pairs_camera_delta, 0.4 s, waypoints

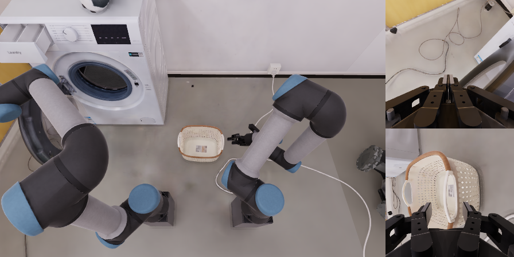R 246 78 1292, -73 11 67, 65 44 62, 47. L -752 -93 855, -34 25 91, 53 -74 40, 1. Camera 1373, -1 -48 -87

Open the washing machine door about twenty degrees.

R: position x=+0 y=+0 z=+0 rotation rx=+0.0 ry=-0.1 rz=+0.0 grip=-1 | L: position x=+39 y=-3 z=+0 rotation rx=+0.1 ry=+0.0 rz=+0.3 grip=-1
